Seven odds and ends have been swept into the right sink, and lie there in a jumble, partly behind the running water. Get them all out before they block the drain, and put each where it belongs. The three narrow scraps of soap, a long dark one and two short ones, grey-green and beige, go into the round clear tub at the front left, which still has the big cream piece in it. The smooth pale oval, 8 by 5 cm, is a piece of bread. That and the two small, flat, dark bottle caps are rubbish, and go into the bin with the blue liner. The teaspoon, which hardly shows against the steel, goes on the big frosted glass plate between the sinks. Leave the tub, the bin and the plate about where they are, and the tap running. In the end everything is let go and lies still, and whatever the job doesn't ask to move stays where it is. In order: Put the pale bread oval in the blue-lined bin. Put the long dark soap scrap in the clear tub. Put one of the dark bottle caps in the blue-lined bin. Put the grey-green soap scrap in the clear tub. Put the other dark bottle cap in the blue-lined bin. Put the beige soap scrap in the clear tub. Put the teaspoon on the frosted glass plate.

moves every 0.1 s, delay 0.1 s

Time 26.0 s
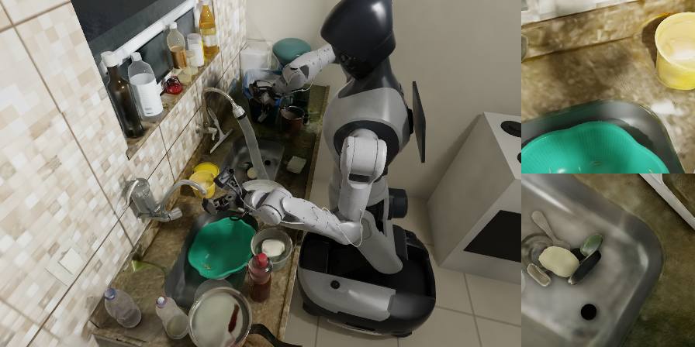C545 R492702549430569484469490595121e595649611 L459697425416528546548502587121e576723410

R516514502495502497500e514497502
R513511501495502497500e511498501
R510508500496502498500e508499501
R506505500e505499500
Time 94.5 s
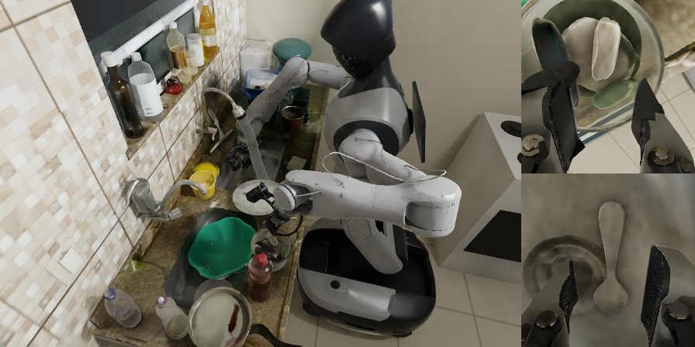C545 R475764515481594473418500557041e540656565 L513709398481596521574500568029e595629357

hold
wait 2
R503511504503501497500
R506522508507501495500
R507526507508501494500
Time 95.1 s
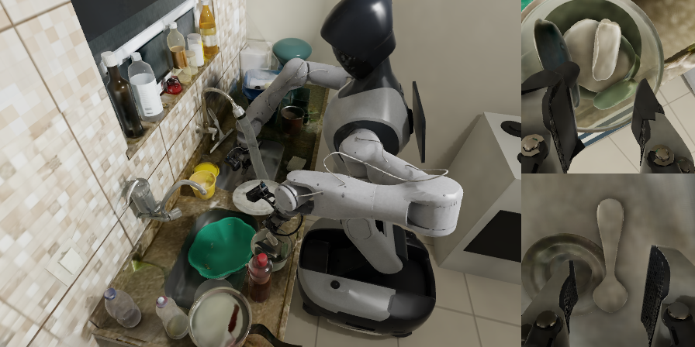C545 R475766516482595475419500558041e540657564 L512708398480596522574500568029e596629357

R505524505507500494500
R503521503506500495500
R502520502506501496500
R501517500504500497500
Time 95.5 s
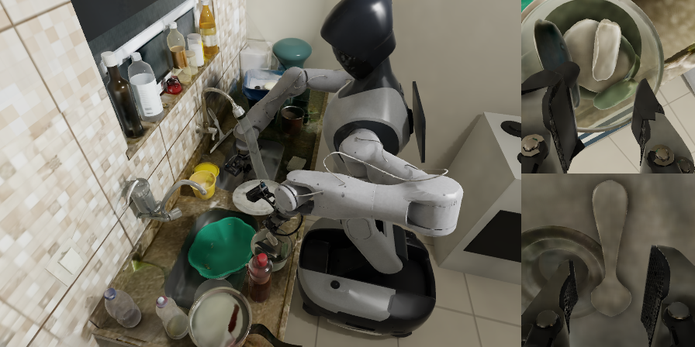C545 R477775518490598485419501559041e538663557 L512708398480596522574500568029e596629357

R501514500503500499500
R501512501
R501511501
R500507501500500500460
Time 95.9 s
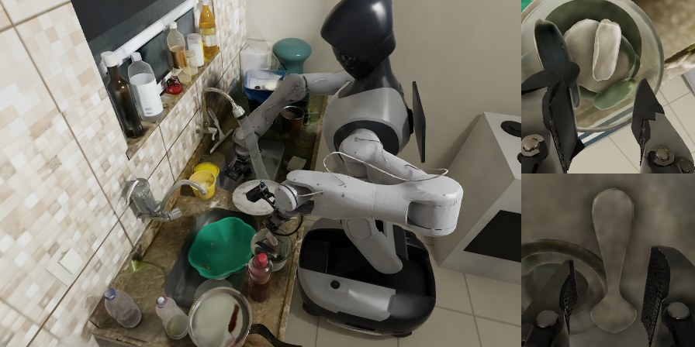C545 R477781518491599488419500559041e538668553 L512708398480596522574500568029e596629357

R500503501500500500460
R500501502500500500471
R500500502501500500488
R500500502501500500488
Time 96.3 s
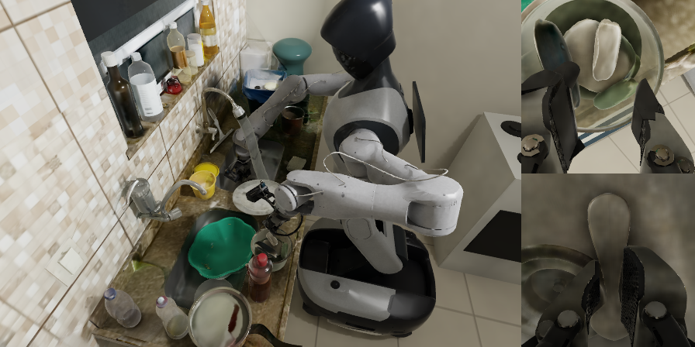C545 R477782518491599488419500559013e538668553 L512708398480596522574500568029e596629357

R500501502501500500488
R500488501500500500490
R499476500499500501490
R494459497494499505490
R492449494489499508490
R494465498493500506490
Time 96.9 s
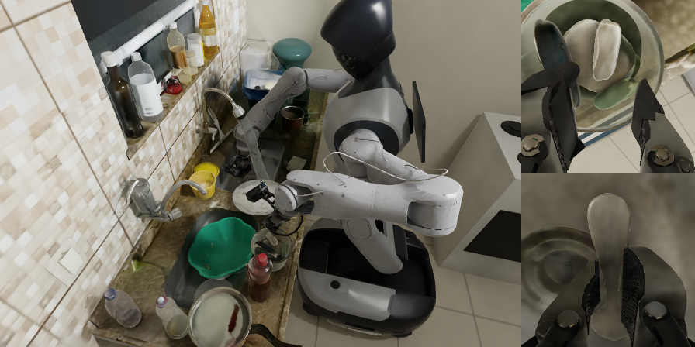C545 R477772517488598483419501558013e538662557 L512708398480596522574500568029e596629357

R496485501498501502490
R500498499
R500499498
R499499498
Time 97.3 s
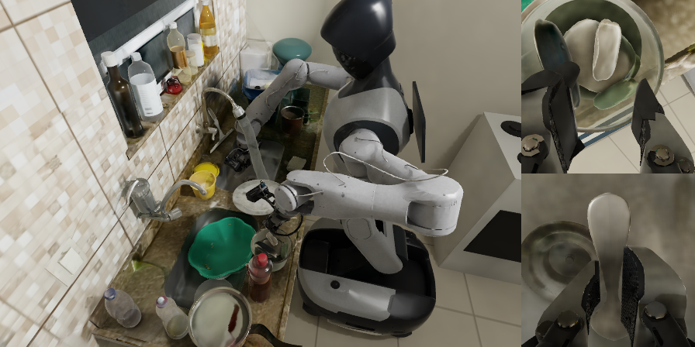C545 R476766517485597479419500559013e539656562 L512708398480596522574500568029e596629357

R499499498
R500499498
hold
hold
hold
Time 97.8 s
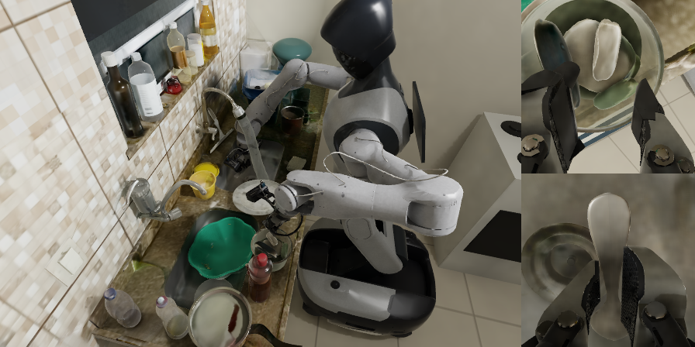C545 R476766516485597479419500559013e540656563 L512708398480596522574500568029e596629357

hold
R509489500496500504490
R519478501491501507490
R528466499491501506490
R530460495494501505490
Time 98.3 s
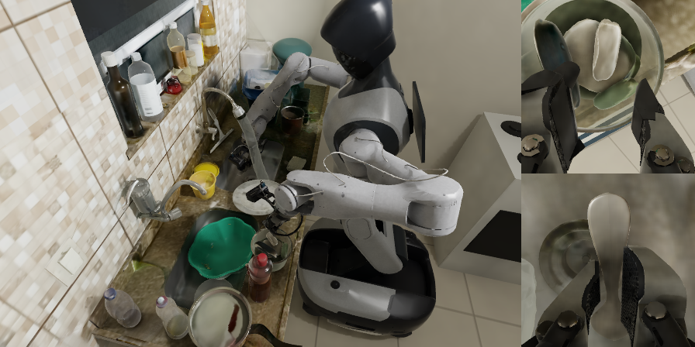C545 R481760516479594472419500559013e543650569 L512708398480596522574500568029e596629357

R527455483496500504490
R524454477497499502490
R518456470
R514460468500499500490
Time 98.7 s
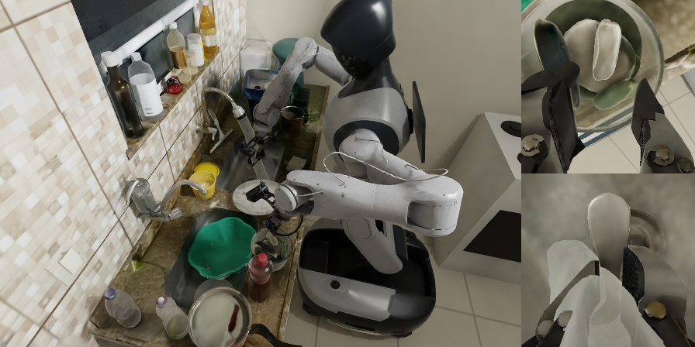C545 R492744509476591467420500559013e548639577 L512708398480596522574500568029e596629357

R511465466501498500490
R509469464502497499490
R506476465502498499490
R504480465501498499490
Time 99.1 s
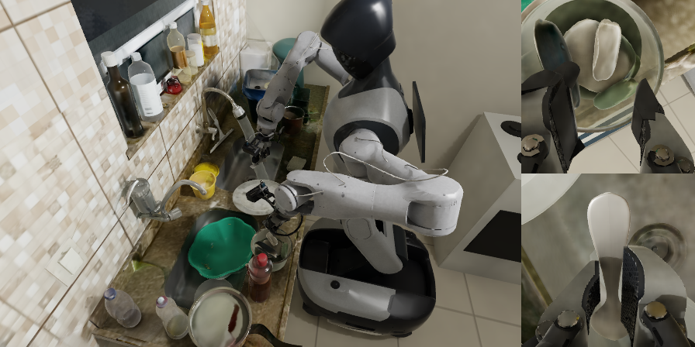C545 R497731495478592468419501558013e548632572 L512708398480596522574500568029e596629357

R502488478
R501490476501498500490
R502491471502498499490
R502493477
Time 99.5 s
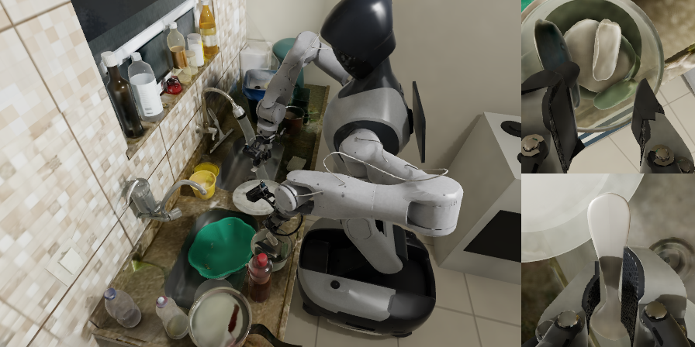C545 R498726485481593469417501556012e546630565 L512708398480596522574500568029e596629357

R501497477501499499490
R501499472501499499490
R503503463501497499490
R504509465501497499490
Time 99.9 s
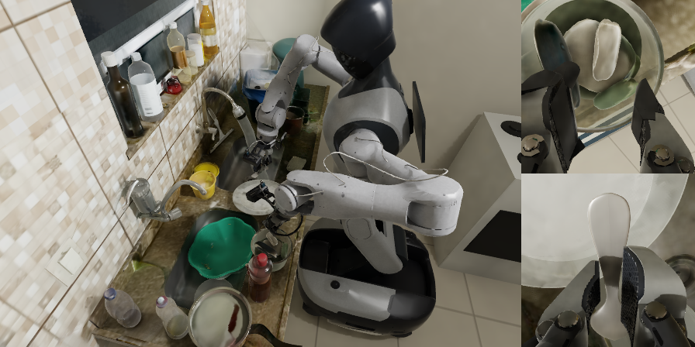C545 R499724474483594470416502555012e543630556 L512708398480596522574500568029e596629357

R503516467501498499490
R503521470502498499490
R503523475
R502523480502499500490e493522480
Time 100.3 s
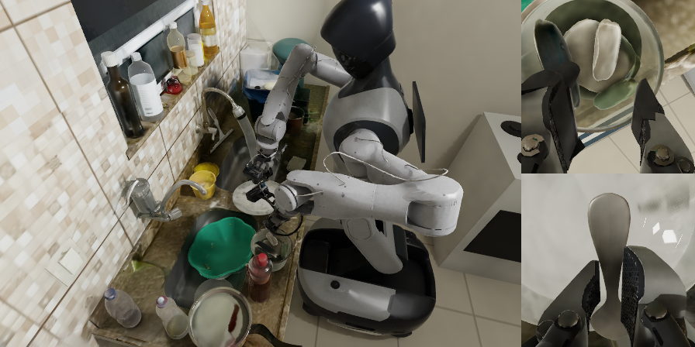C545 R500730461485595471415502552012e539635544 L512708398480596522574500568029e596629357

R500522486e494522485
R502520487501499499490
R501517491
R500516494502499500490
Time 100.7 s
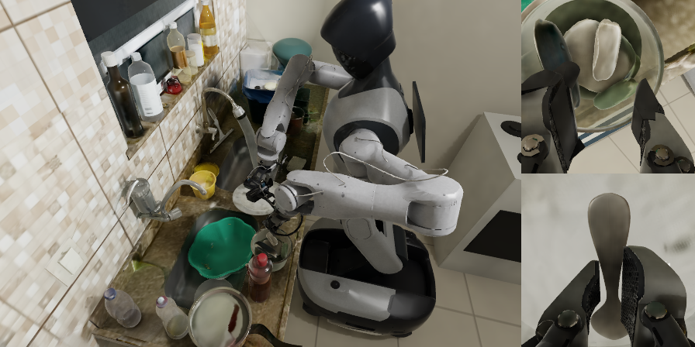C545 R500738456485595473414501551012e538642538 L512708398480596522574500568029e596629357

R500510498502500500514
R500504500501500500514e499508501
R499501501500500500512e499506504
hold
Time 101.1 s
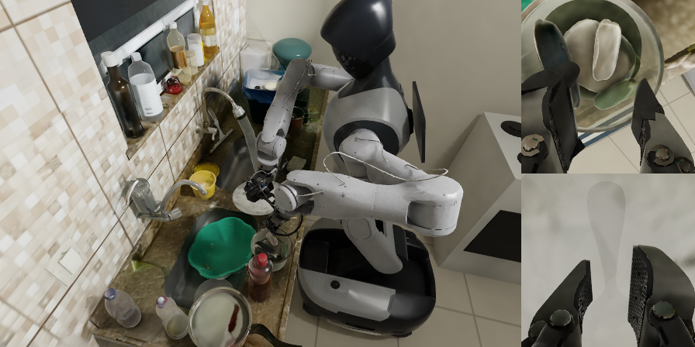C545 R500741455485596475414500551024e537645536 L512708398480596522574500568029e596629357

hold
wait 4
R500491500
R500482500499500501500
R499469500495500503500
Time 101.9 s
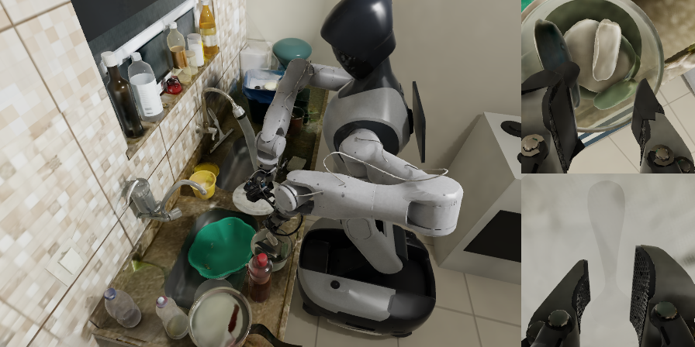C545 R500739455485595474414500551025e537644537 L512708398480596522574500568029e596629357

R499463500492500505500
R498462501490500507500e504489533
R499465501488500508500e505493536
R501479501492501504500
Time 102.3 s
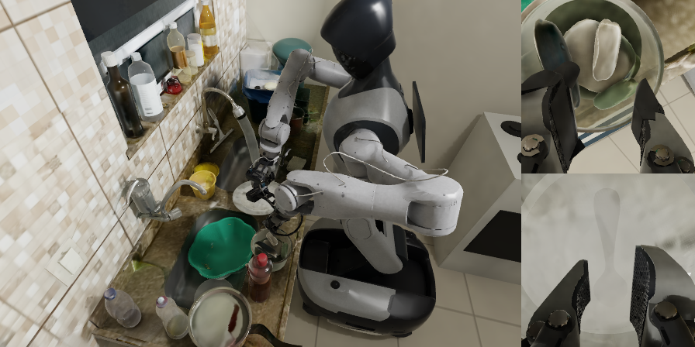C545 R500726454478590463414499550025e538639545 L512708398480596522574500568029e596629357

R501493502
hold
hold
hold
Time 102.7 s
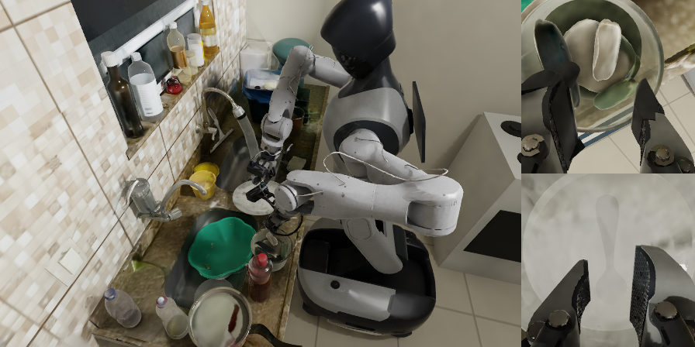C545 R500722454476588459414500551025e539639550 L512708398480596522574500568029e596629357

hold
hold
hold
hold
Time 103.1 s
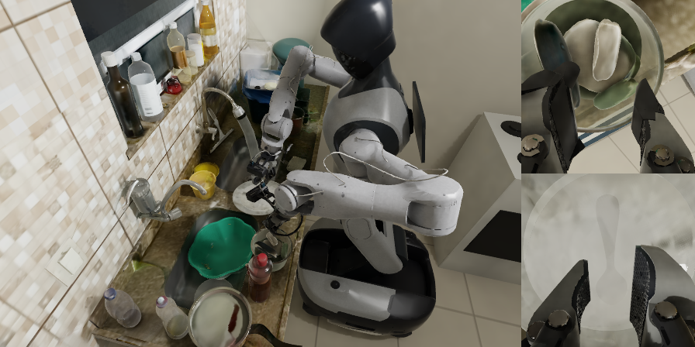C545 R500722454476588459414500551025e539639550 L512708398480596522574500568029e596629357

hold
hold
hold
hold
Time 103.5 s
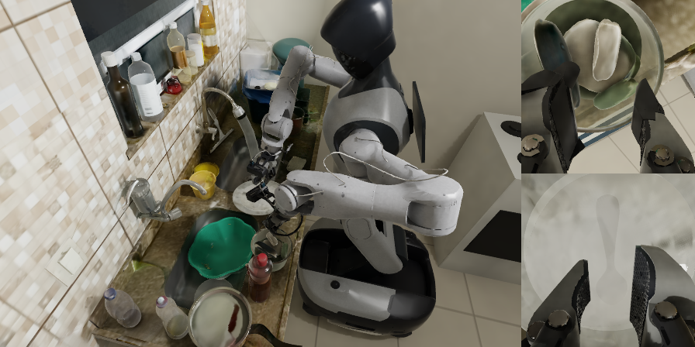C545 R500722454476588459414500551025e539639550 L512708398480596522574500568029e596629357

hold
hold
hold
hold
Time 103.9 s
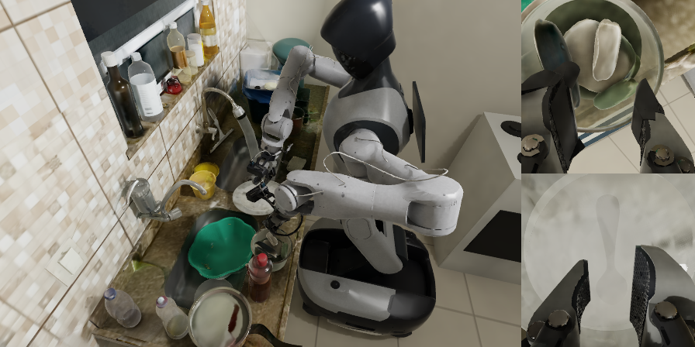C545 R500722454476588459414500551025e539638550 L512708398480596522574500568029e596629357

done
